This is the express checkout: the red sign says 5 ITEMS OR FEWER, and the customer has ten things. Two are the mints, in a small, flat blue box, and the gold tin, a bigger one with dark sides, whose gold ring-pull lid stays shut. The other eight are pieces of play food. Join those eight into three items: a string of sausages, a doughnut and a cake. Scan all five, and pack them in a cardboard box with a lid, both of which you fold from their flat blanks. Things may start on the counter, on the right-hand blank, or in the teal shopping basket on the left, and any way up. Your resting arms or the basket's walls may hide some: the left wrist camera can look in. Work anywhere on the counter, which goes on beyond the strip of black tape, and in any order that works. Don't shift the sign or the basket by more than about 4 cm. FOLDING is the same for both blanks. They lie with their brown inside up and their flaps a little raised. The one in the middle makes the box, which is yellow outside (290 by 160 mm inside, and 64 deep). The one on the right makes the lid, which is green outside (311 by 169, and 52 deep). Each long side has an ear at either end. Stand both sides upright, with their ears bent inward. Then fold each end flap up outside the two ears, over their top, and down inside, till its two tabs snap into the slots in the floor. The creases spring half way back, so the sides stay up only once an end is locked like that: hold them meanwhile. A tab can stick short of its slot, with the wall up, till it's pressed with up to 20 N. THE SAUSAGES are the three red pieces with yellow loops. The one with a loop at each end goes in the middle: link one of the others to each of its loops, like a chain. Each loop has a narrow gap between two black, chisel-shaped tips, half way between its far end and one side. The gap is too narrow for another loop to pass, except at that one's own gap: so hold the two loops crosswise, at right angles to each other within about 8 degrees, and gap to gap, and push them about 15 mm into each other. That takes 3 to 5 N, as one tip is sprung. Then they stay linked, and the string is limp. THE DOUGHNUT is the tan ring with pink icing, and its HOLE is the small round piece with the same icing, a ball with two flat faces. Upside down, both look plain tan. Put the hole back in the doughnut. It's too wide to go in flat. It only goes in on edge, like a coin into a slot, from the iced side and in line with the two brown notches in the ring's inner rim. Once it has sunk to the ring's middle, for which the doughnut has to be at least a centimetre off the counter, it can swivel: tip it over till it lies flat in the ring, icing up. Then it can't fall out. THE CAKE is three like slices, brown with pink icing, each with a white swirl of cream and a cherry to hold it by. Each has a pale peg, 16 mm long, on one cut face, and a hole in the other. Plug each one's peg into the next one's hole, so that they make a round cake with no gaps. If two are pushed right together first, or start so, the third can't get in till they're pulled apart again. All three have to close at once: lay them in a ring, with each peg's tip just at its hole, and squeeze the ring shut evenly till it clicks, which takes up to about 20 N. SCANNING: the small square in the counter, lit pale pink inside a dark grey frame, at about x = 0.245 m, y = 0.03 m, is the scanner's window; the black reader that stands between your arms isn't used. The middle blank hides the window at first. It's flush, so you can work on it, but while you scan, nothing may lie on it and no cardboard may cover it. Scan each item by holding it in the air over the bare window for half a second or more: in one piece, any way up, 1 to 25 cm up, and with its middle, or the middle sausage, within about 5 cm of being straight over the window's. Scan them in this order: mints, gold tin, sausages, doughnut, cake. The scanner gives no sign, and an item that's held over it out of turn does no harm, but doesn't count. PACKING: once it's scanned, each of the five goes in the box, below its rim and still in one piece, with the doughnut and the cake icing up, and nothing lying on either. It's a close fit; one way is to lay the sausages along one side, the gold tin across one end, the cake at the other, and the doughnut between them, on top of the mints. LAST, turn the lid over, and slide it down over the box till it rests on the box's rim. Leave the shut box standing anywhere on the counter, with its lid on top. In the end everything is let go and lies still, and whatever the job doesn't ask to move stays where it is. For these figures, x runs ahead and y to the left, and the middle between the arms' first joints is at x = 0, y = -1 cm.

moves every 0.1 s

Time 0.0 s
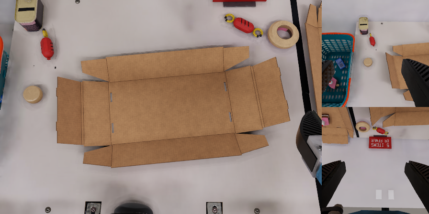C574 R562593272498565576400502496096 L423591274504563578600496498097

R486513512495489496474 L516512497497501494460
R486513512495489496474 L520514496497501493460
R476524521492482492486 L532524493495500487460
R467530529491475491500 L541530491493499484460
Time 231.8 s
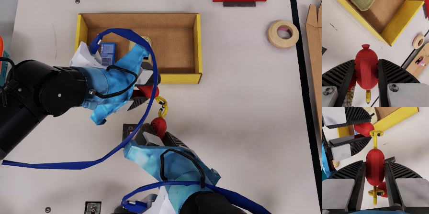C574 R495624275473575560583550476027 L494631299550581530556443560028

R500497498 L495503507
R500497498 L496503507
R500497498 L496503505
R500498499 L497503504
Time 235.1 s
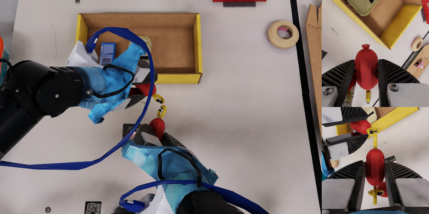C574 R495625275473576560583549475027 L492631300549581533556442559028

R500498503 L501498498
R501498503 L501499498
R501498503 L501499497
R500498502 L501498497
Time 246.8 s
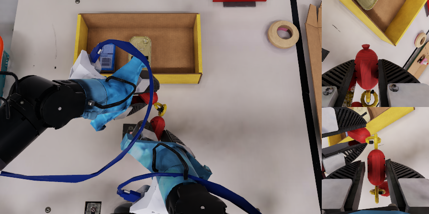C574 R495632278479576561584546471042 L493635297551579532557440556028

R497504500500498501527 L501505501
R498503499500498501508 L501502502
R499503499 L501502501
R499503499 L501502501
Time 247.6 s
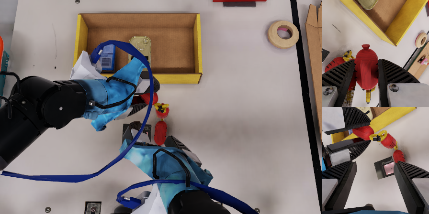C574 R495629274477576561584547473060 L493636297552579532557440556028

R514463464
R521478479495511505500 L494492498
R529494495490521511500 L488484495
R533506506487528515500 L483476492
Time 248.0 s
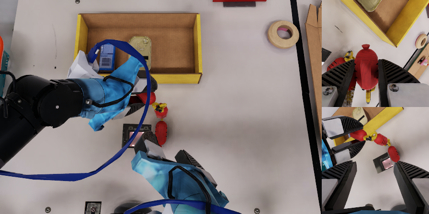C574 R501621269480577560576551460060 L491635297551580532556441558028

R534509509486531516500 L481471489
R535512509486531516500 L481468489
R534513508487531516500 L480468490
R534512508488531517500 L480468490
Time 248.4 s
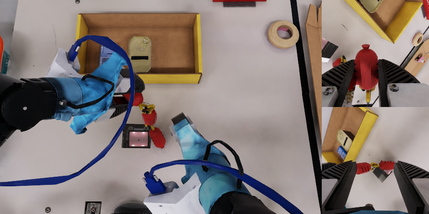C574 R513624273487582555546555430060 L486627294552580531556441558028

R532512508489531518500 L480468490
R530511508490531518500 L480469490
R527510508492531519500 L480469490
R526509508493531520500 L486477492
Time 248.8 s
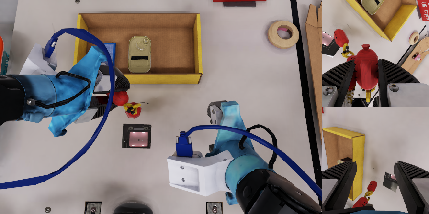C574 R525627276492586551506551415060 L480618292552579532555441558028

R526509509494531520500 L492485494
R525509509494531520500 L496492496
R525509510495531520500 L497494498
R525509510496531520500 L497493499
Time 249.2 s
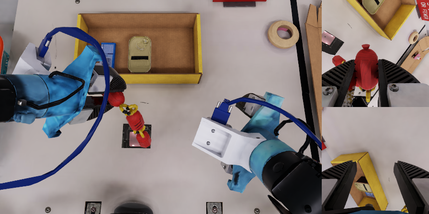C574 R535630280494587548464543417060 L479617291552580531556441558028

R524509510497531520500 L497493498
R524508510498531520500 L498493498
R524508510499531521500 L498493498
R524507511500531521500 L498493498
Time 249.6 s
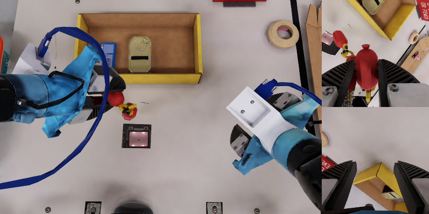C574 R545633283494588548429530437060 L479617291552580531556441558028

R524507511501531520500 L498493498
R523506512502531520500 L498493498
R524506512502532520500 L498493498
R524506512503532520500 L499494499
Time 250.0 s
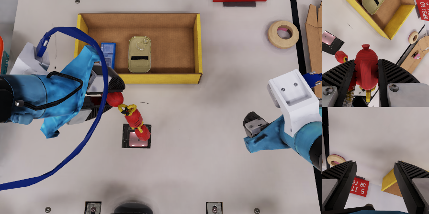C574 R554636286495587550406513468060 L478616291552580532556441558028

R524507513503532520500 L499496500
R514506509503521514500
R505504505502510508500
R499504502501503503500
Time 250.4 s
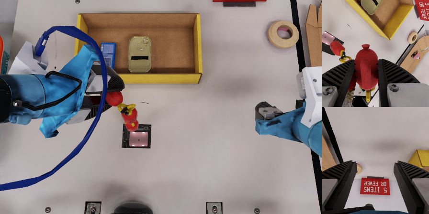C574 R559637288496585553400501491060 L478616291552579532556440557028

R498503502
R498503502
R497503502
R497503501
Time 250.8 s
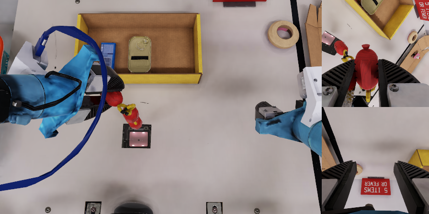C574 R559637288496585553400500492060 L478615291552579532556440557028

R497503501
R498503502
R497503502
R497503501
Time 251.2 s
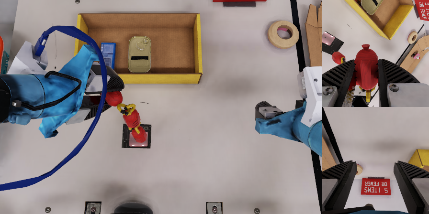C574 R559637288496585553400500493060 L478615291552579532556440557028

R497503501
R497503501
R497503501
R498503501
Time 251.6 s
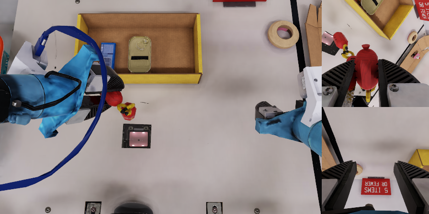C574 R559637288496585553400500493060 L478615291552579532556440557028

R498503502
R497503501
R497503501
R497503501
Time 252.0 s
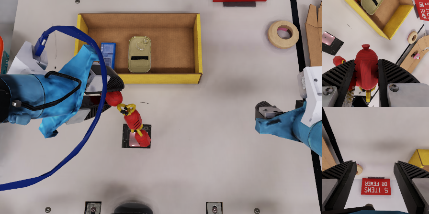C574 R559637288496585553400500493060 L478615291552579532556440557028

R498503501
R498503501
R497503501
R497503501
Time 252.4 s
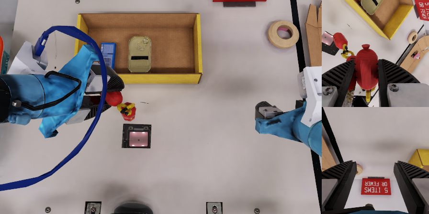C574 R559637288496585553400500493060 L478615291552579532556440557028

R497503501
R498503501
R498503501
R497503501
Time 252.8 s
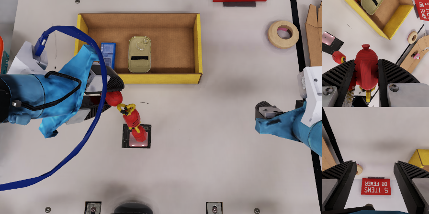C574 R559637288496585553400500493060 L478615291552579532556440557028

R497503501
R497503501
R497503501
R497503501
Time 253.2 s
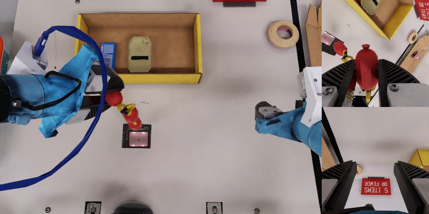C574 R559637288496585553400500493060 L478615291552579532556440557028

R498502501
R499502501
R499502501
R498502501
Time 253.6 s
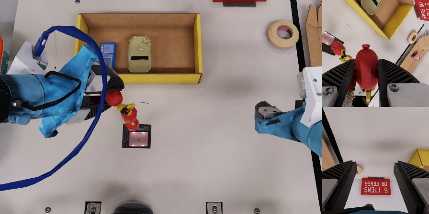C574 R559637288496585553400500493060 L478615291552579532556440557028

R498502501
R498502501
R498502501
R498502501
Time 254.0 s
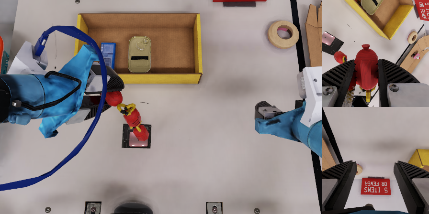C574 R559637288496585553400500493060 L478615291552579532556440557028

R498502501
R498502500
hold
hold
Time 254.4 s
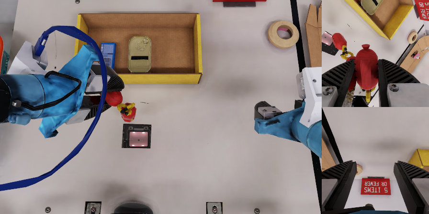C574 R559638288496585553400500493060 L478615291552579532556440557028

hold
hold
hold
hold
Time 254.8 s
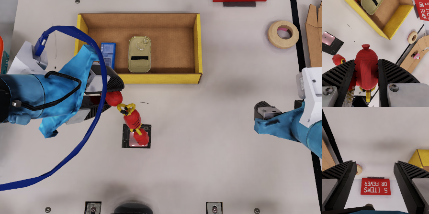C574 R559638288496585553400500492060 L478615291552579532556440557028

hold
hold
hold
hold
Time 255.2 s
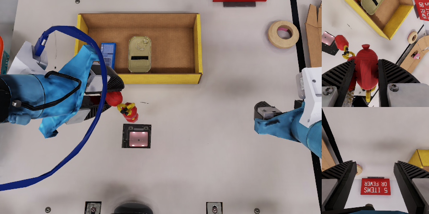C574 R559638288496585553400500492060 L478615291552579532556440557028

hold
hold
hold
hold
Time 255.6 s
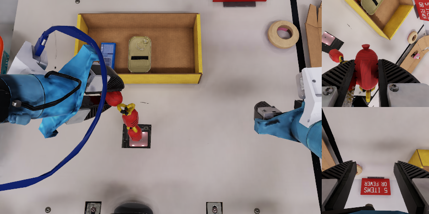C574 R559638288496585553400500492060 L478615291552579532556440557028

hold
hold
hold
hold
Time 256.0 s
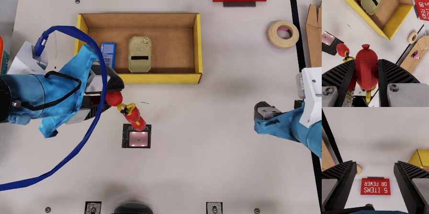C574 R559638288496585553400500492060 L478615291552579532556440557028

hold
hold
hold
hold
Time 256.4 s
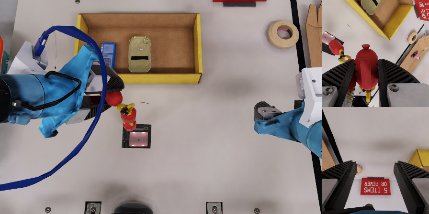C574 R559638288496585553400500492060 L478615291552579532556440557028

hold
hold
hold
hold
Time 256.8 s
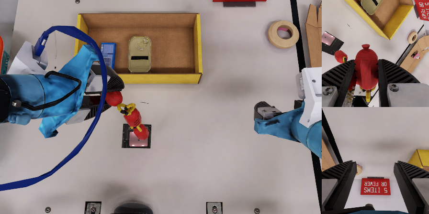C574 R559638288496585553400500492060 L478615291552579532556440557028

hold
hold
hold
hold
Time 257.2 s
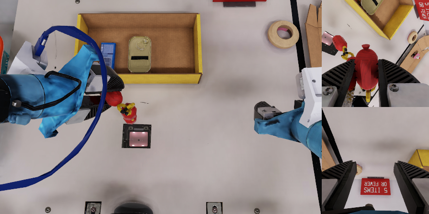C574 R559638288496585553400500492060 L478615291552579532556440557028

hold
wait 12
L506491511501496499490
L512482522502492497490
L517476532502489495490
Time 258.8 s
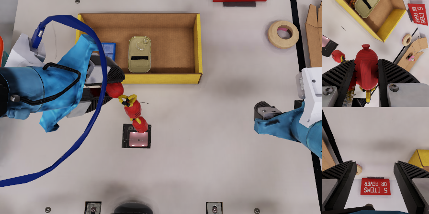C574 R559638288496585553400500492060 L480611295552578537552438558028

L520477535501488494490
L521479537501487494490
L521480538502487494490
L522485542501487494490
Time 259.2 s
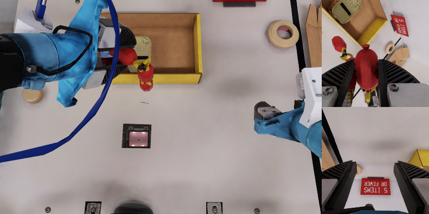C574 R559638288496585553400500492060 L485602307551573545540433563028

L523490545501488494490
L523496548501488494490
L523501550501489494490
L523503551501489493490
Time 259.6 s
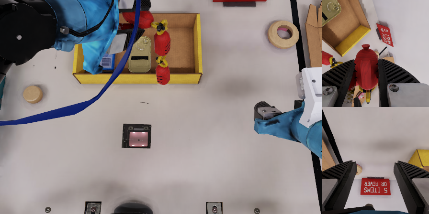C574 R559638288496585553400500492060 L492600322549570553528431567028

L523503551502489493490
L523502551502489493490
L523501551502489493490
L523502548502490494490
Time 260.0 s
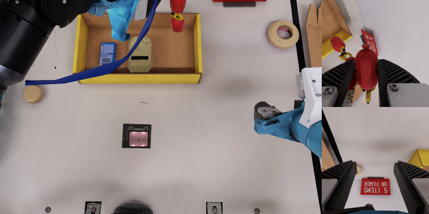C574 R559638288496585553400500492060 L498601339547565560514428568028

L522504546501490494490
R508504520497510500536 L519508535501494496490
R516509539493520500536 L515512525500497498490
R522509554494529499522 L513517518
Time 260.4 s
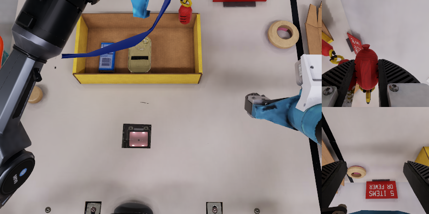C574 R560640295501587548400499504093 L503602351545562564506426567028

R527512560494533497500 L512519515
R528509559498535495500 L510525511497499501490
R529510557500535494500 L508529507496500502490
R530511555503536493500 L507532504495500503490
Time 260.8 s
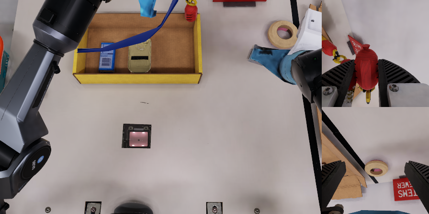C574 R567645315522588542408504540095 L505609354544564563507428569028

R530510554505536492500 L507533503495500503490
R530509554509535491500 L503535502494500504490
R531507553512534490500 L499536501493500504490
R530507551515533490500 L489534500493498504490
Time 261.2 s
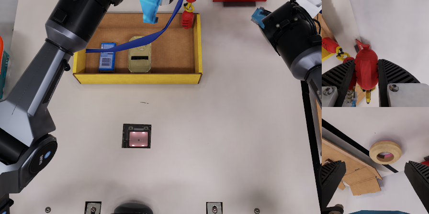C574 R574651335543582538429505570095 L506618355542569559510432572028

R529506550518532489500 L480533500492496504490
R523517534513523491500 L472526501493495504490
R517527519508514494500 L467514503495494503490
R511520506503507496500 L466509502496494502490
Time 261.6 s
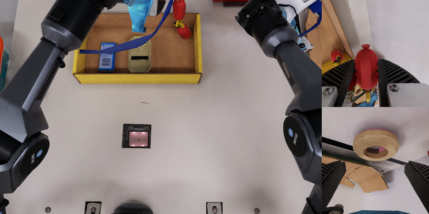C574 R579660346557574536447500585095 L497627354536576554510439579028

R507507503502504497500 L467511501496494502490
R506496502502502497500 L468516499495494502490
R505493502502501497500 L470518499495494502490
R505493501502501498500 L471519498495494502490
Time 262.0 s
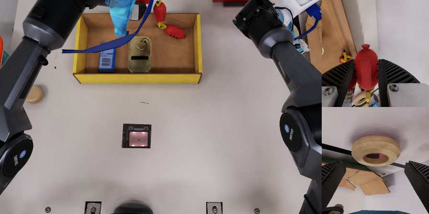C574 R579662347558573535448500585095 L486633353530581551507445583028

R505494501 L472519498495495502490
R505494501 L472518496494494503490
R505494500 L471516495493494503490
R505494500 L471513491491493503490
